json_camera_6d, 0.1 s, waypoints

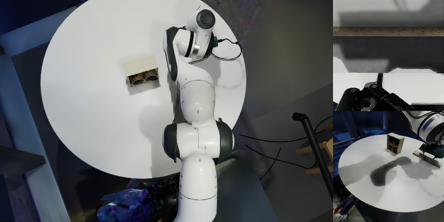R 106 -374 1342, -9 -17 98, -97 23 -5, 82. Camera 1212, 0 -25 -97
{"arm": {"position": [0.106, -0.374, 1.342], "rotation": [0.219, 0.959, 0.182, -0.972, 0.232, -0.049], "gripper": 0.082}}

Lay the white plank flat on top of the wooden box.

{"arm": {"position": [0.114, -0.326, 1.339], "rotation": [0.229, 0.973, 0.011, -0.971, 0.230, -0.061], "gripper": 0.082}}
